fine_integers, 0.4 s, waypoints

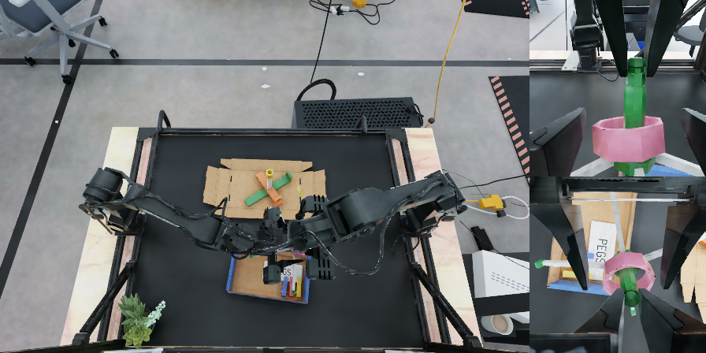R -114 -81 245, 0 31 -95, 100 0 0, 10. L -114 -66 203, 0 -95 -31, -100 0 0, 66. Camera -294 19 1025, 42 0 -91, 1 -100 0
-11352,-8063,24514,-20508,-20562,-3255,993,-11394,-6553,20323,14412,-14399,10448,6564

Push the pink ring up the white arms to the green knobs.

-11352,-8063,24514,-20508,-20562,-3256,0,-11393,-6540,19520,14417,-14397,10443,6585
